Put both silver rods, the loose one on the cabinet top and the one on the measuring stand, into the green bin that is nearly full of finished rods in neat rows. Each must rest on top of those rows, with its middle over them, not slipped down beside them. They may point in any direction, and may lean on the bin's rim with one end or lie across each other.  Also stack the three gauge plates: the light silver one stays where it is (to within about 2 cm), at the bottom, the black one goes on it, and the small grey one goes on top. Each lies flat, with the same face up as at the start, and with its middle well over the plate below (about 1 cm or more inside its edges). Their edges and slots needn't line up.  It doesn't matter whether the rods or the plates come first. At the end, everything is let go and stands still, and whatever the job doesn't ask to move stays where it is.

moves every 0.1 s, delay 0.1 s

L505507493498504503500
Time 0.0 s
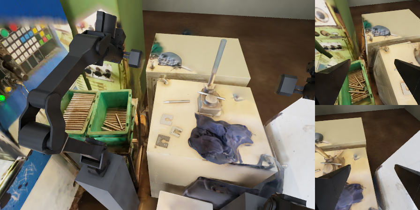C550 R619604356521564574596501472087 L470606400521565573596502471087

L509514485495507505500
L519526472491515509500
L525533463490521513500
L529539457488526516495
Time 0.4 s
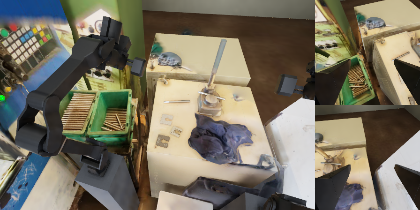C550 R619604356521564574596501472087 L475613392525573564590506458086

L530541455488528517495
L531540454489531516495
L531541454489532516500
L530541454490534517500
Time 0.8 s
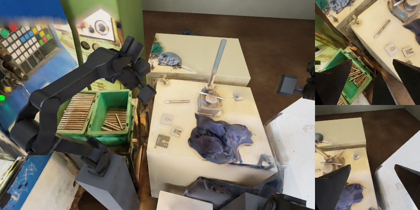C550 R619604356521564574596501472087 L488628373529587540563514424078

L530541453491535517500
L530542455492536517500
L529544456492536518500
L525547461492533517495
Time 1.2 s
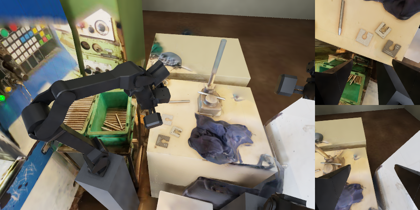C550 R619604356521564574596501472087 L500645355521597515516512402078

L522548466493530516495
L514540478495521512500
L509532487497514509500
L504521496498507505500
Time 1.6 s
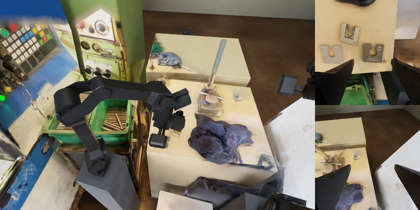C550 R619604356521564574596501472087 L507662342504600501478502403073

L501514498499504503500
L500505500
L499502500
hold
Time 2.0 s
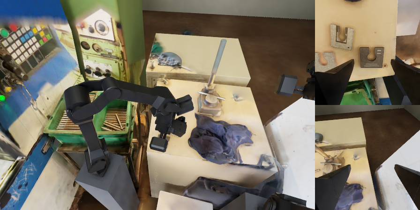C550 R619604356521564574596501472087 L508667341501600499473499404073

hold
L499508501
L498515501
L498515501
L500511501
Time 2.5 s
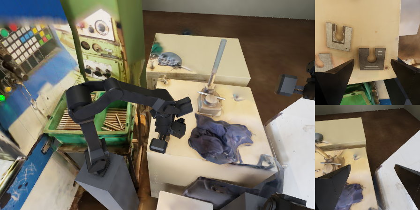C550 R619604356521564574596501472087 L507671341501600499473499404073

L499506500500501501465
L499502500500500501465
L500500501500500500480
L500500500500500500491
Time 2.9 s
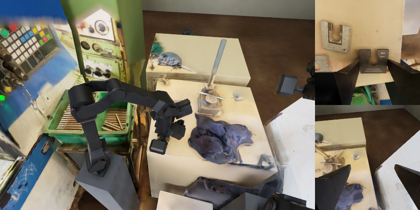C550 R619604356521564574596501472087 L507673341500600499473499404048

L500500500500500500491
L499500501500500500491
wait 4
L499490500
L500478500
L506480523500499500490
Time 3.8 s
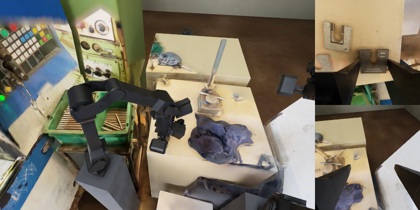C550 R619604356521564574596501472087 L507670342501600499473499404048

L509489546501498500490
L512495561
L511498563
L509505547500501500490
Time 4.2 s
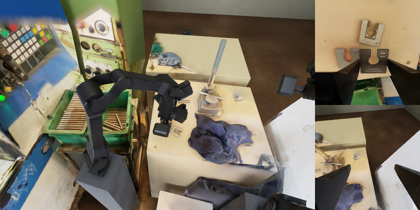C550 R619604356521564574596501472087 L510666360500600500474500403048

L507511531500502500490
L504513513
L501511505
L500506500
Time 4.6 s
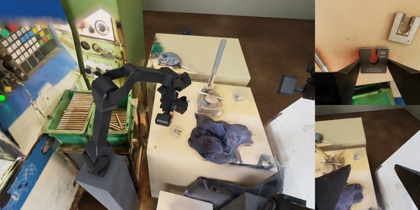C550 R619604356521564574596501472087 L512670371500600499472499404048

hold
hold
hold
L500501500500500500518
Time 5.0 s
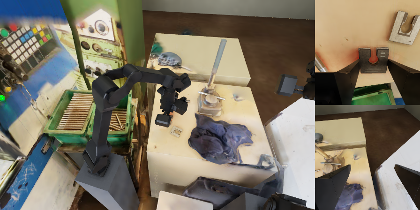C550 R619604356521564574596501472087 L512671371500600500472500404048

L500500500500499500518
L500500500500500500513
hold
L502489497
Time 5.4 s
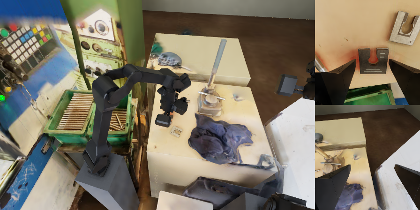C550 R619604356521564574596501472087 L512671371500600499472499404065

L503479494500502500500
L513481477500508500500
L522491462500514500500
L523498462500514500500
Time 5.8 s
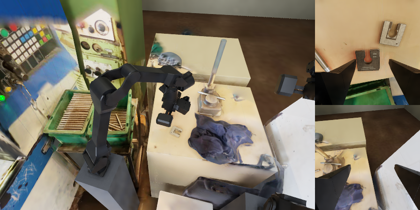C550 R619604356521564574596501472087 L516666365500600499465499406065

L517500471500511500500
L510499483500506500500
L506500488500504500500
L503500496
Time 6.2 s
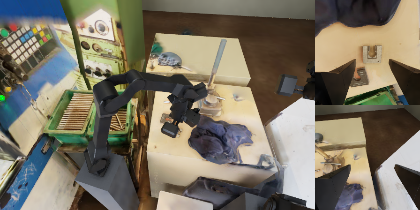C550 R619604356521564574596501472087 L522666354500600499452499412065

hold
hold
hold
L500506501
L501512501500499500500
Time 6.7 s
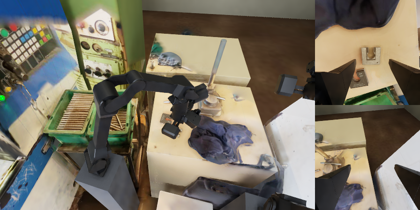C550 R619604356521564574596501472087 L523666353500600499452499413065

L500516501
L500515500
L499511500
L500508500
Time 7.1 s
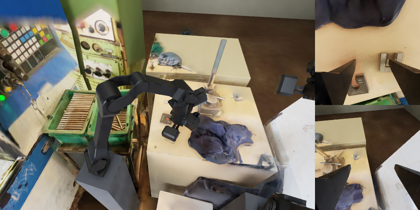C550 R619604356521564574596501472087 L523671354500600499452499412065

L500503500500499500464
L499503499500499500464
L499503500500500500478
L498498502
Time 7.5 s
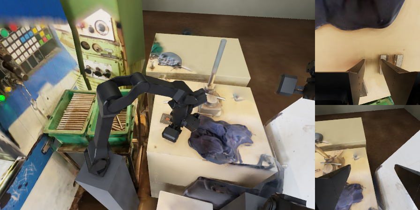C550 R619604356521564574596501472087 L523672352499600497453497412026

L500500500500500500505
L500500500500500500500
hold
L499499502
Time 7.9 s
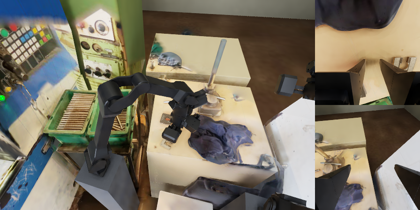C550 R619604356521564574596501472087 L523672352499600497452497412028

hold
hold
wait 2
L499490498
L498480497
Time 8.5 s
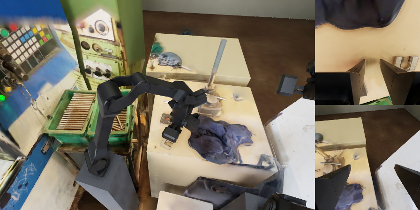C550 R619604356521564574596501472087 L523672352500600498453498412028

L487481484501499499521
L475489470501499499521
L475497469501500500520
L480500476500500500508
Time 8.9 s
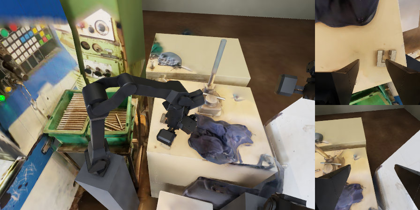C550 R619604356521564574596501472087 L516665344500600499453499412053

L488500487500499500508
L492500491
L497500496
L499500498
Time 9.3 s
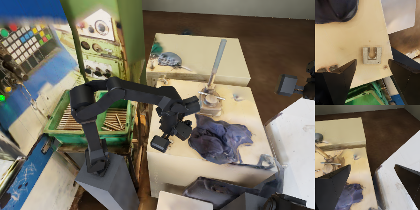C550 R619604356521564574596501472087 L512665339500600499453499412063

hold
hold
L500507501
L501514501
L500517501
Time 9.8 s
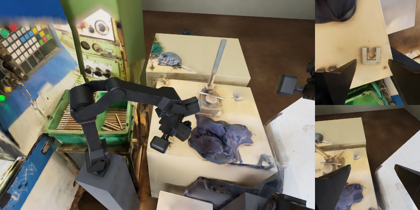C550 R619604356521564574596501472087 L512666339500600499453499412063

L500516501500501500500
L500512500
L499509500
L499504500500500500466
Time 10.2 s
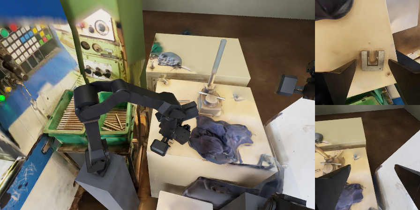C550 R619604356521564574596501472087 L512672339500600499453499412063

L499502500500500500466
L500501500500500500481
L500500500500500500491
L500500500500500500491
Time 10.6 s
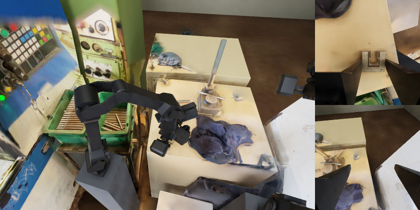C550 R619604356521564574596501472087 L512673339500600499453500412039

L500500500500500500491
L500491499
L499483500
L501479512
L501481524500499500490
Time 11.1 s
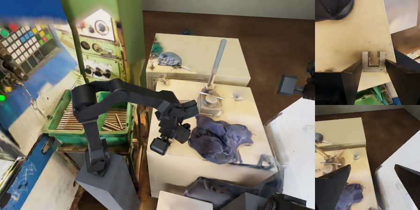C550 R619604356521564574596501472087 L511669339500600499453499412039

L503488543501498500490
L502496556
L502499558
L502499555500501500490
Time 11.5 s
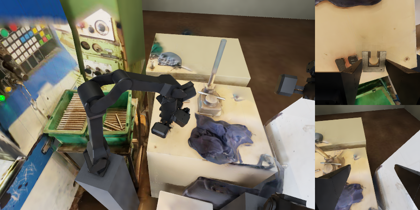C550 R619604356521564574596501472087 L512665357500600500455500411039

L502506536
L502513522500502500490
L501513507
L501509502
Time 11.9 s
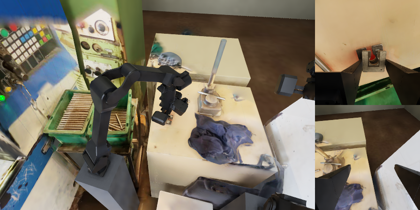C550 R619604356521564574596501472087 L512668370500600499453499412039

L500505500
hold
hold
hold
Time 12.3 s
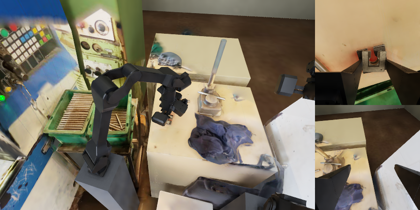C550 R619604356521564574596501472087 L512670371500600499453500412039

L500500500500499500518
L500500500500499500518
L500500500500500500513
hold
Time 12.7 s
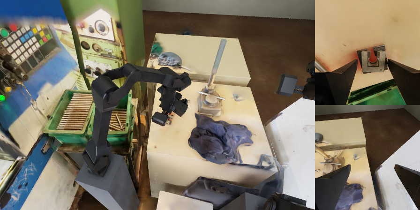C550 R619604356521564574596501472087 L512670371500600499453500412058

L501490502500499500500
L502480504500497500500
L513482524500486500492
L521491541500476500492
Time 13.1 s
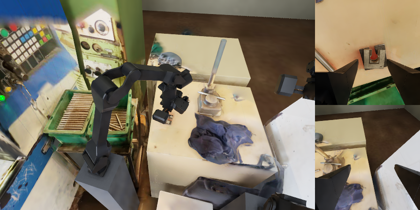C550 R619604356521564574596501472087 L514666372500600499456499410053

L526498551500471499492
L526500551500471499493
L521500540500478499500
L515500529500484500500
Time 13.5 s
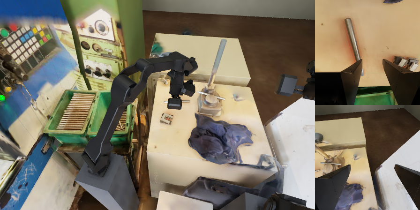C550 R619604356521564574596501472087 L523666391500600499492499400041

L509500518500491500495
L506499511500494500500
L503499504
L501499501
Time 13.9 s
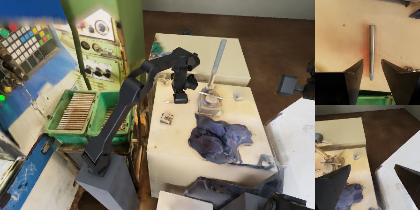C550 R619604356521564574596501472087 L527667398500600499504499400036

hold
hold
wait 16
L500506500
L500513500
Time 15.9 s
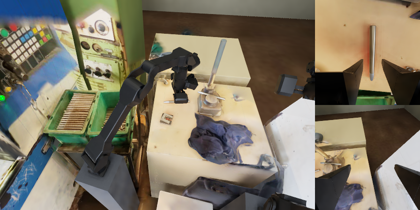C550 R619604356521564574596501472087 L527667398500600499505499400036

L499517500
L500515500
L499512499
L499509500
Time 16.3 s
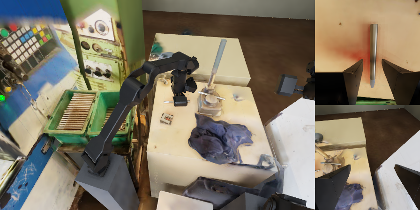C550 R619604356521564574596501472087 L527672398500600499505499400036

L500504500500501500464
L499503499499501501464
L499496498500500500479
L499499498500500500491
